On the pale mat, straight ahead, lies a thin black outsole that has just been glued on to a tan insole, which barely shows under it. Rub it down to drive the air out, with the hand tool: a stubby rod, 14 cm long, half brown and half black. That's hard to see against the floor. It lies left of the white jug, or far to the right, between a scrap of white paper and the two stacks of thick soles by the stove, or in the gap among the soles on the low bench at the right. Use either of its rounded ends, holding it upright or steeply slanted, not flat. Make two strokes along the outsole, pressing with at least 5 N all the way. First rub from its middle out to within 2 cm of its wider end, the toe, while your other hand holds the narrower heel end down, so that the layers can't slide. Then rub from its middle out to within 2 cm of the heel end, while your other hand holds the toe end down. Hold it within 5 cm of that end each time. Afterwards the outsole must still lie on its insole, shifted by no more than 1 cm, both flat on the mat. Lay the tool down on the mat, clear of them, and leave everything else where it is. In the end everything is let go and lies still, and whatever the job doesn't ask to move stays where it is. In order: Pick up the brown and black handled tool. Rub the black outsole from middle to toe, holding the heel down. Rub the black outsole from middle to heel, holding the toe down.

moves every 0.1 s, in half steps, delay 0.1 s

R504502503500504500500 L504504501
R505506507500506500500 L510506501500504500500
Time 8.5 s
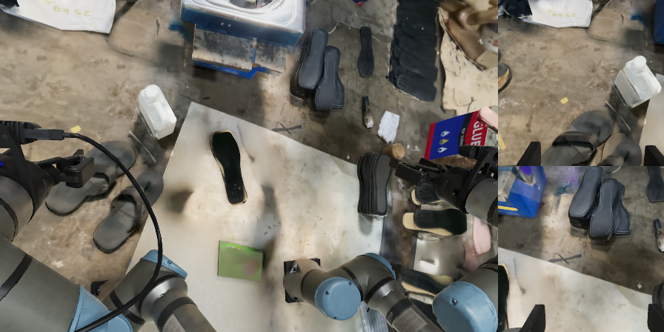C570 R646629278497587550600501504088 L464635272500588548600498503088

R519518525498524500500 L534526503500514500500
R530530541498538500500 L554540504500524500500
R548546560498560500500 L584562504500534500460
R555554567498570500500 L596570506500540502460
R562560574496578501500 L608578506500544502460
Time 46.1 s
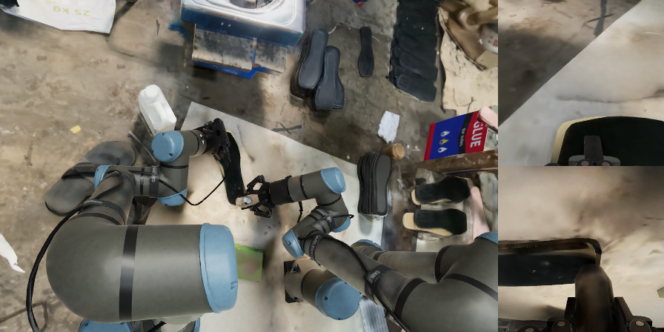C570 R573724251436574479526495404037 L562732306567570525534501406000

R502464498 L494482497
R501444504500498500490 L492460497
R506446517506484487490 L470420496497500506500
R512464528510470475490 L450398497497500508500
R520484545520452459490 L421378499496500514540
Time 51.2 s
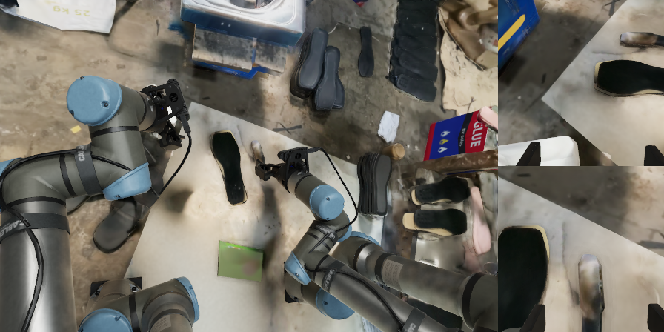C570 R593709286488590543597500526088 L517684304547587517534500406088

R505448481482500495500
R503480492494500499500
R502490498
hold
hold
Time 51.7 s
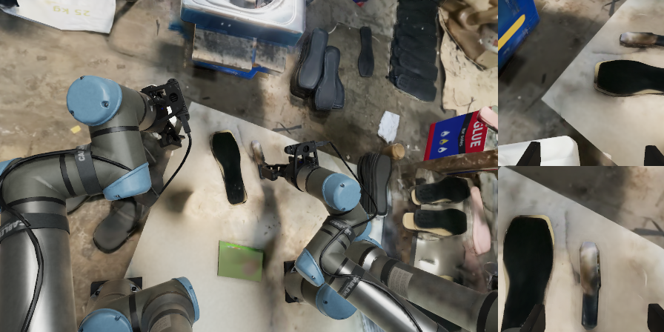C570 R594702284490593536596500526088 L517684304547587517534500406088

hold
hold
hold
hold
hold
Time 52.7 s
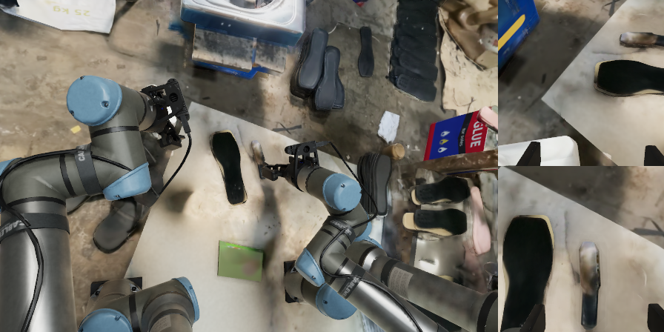C570 R594702284490593536596500526088 L517684304547587517534500406088

hold
hold
hold
hold
hold
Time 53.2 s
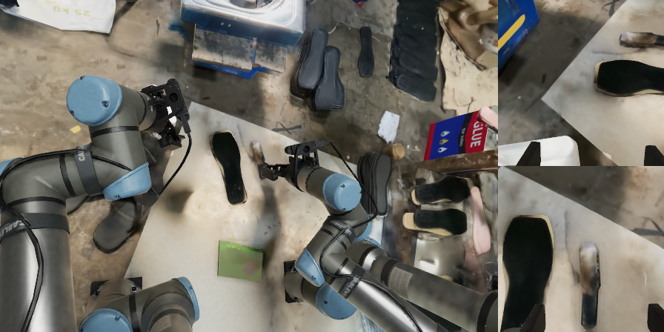C570 R594702284490593536596500526088 L517684304547587517534500406088

done
